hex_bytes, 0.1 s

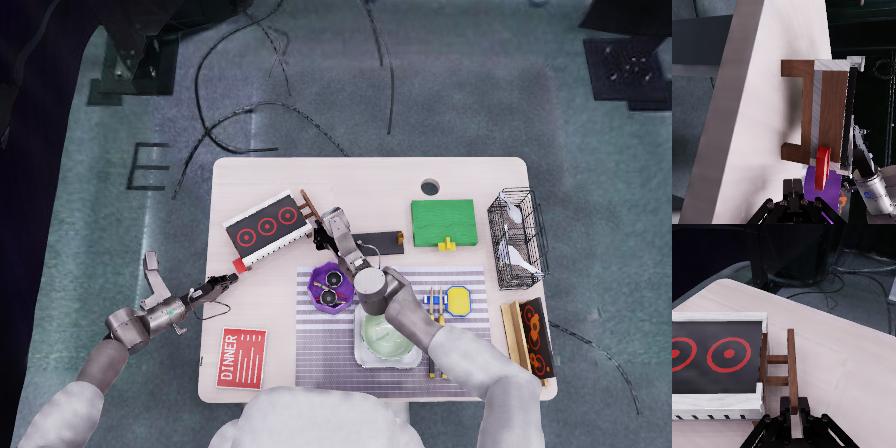R -24 1233 461, -44 48 76, 86 0 50, 8. L -225 1256 331, 75 35 55, 29 -93 21, 0. Camera 1281, 1 94 35, 100 -1 0

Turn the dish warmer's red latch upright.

800800800800800800FFF7DB845807800800800FFF
